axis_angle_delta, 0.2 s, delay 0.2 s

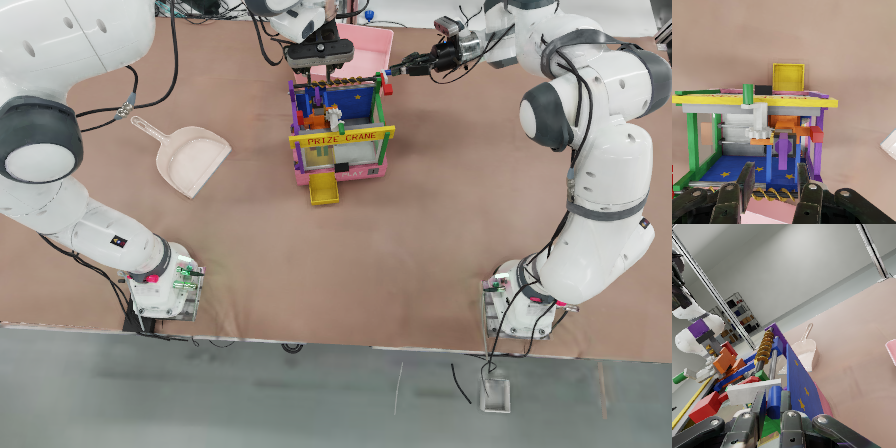R 540 -123 270, -26 95 -15, 85 16 -50, 14. L 369 77 425, 0 0 -100, -22 98 0, 35. Camera -207 10 1090, 32 1 -95, 5 -100 1

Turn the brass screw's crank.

right position: 0.0 0.0 0.0; rotation: 0.49 -0.36 0.79 0.2; gripper: 3.4
left position: -0.4 0.2 -2.5; rotation: -0.13 0.08 -0.99 2.0; gripper: 3.6
